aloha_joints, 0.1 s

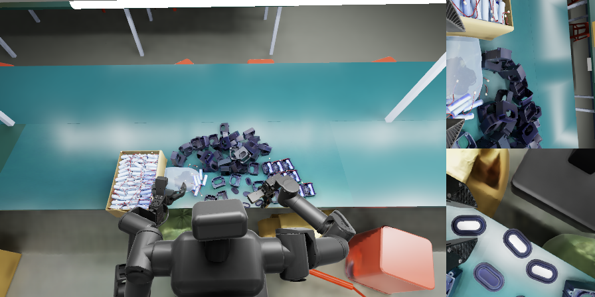R joints -17 -52 42 -109 31 9 80, 339 -215 19, -8 14 -99, 86 51 0, 44. L joints 21 18 16 -161 46 79 20, 381 229 230, 82 -10 -56, -15 -99 -3, 108. Camera -93 -23 1317, 52 0 -86, -1 -100 -1
[0.368, 0.315, 0.288, -2.808, 0.799, 1.377, 0.347, 1.00, -0.293, -0.916, 0.731, -1.901, 0.545, 0.154, 1.389, 0.40]

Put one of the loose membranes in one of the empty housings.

[0.368, 0.315, 0.288, -2.808, 0.799, 1.377, 0.347, 1.00, -0.291, -0.908, 0.738, -1.882, 0.549, 0.144, 1.378, 0.39]
